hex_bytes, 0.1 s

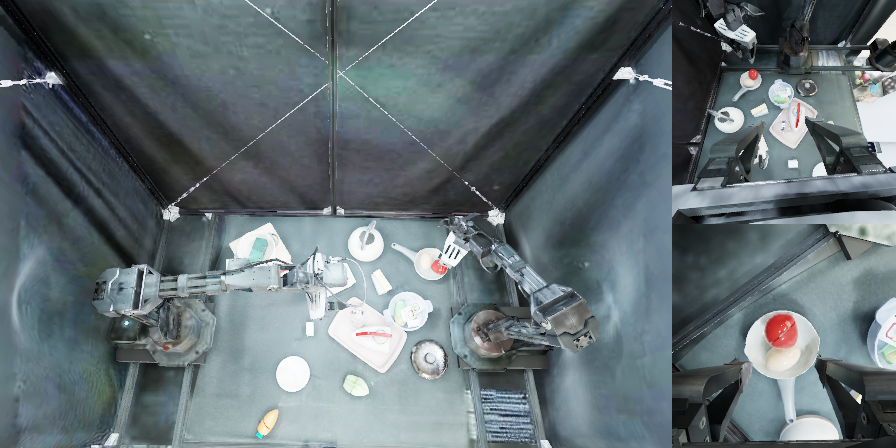R 346 1102 443, 1 100 -3, -56 -2 -83, 55. L 27 929 276, 74 67 5, 6 1 -100, 60. Camera 1246, 0 89 45, 100 0 0

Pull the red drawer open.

7FD7F77FA800800800177800800800800800800003
